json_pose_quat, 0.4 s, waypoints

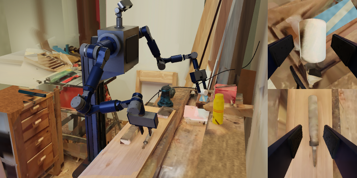R 379 -378 132, 2 47 -88, 100 -2 1, 40. L 576 552 91, 36 -22 -91, -53 -85 0, 74. Base. Camera 786 -1658 884, -33 88 -34, 94 35 0
{"right": {"position": [0.379, -0.378, 0.132], "rotation": [0.166, -0.690, -0.682, -0.176], "gripper": 0.040}, "left": {"position": [0.576, 0.552, 0.091], "rotation": [0.060, 0.940, -0.266, 0.206], "gripper": 0.074}, "base": [0.000, 0.000, 0.000]}

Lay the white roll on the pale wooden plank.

{"right": {"position": [0.379, -0.382, 0.139]}, "left": {"position": [0.580, 0.551, 0.084], "rotation": [0.059, 0.940, -0.264, 0.206], "gripper": 0.009}}
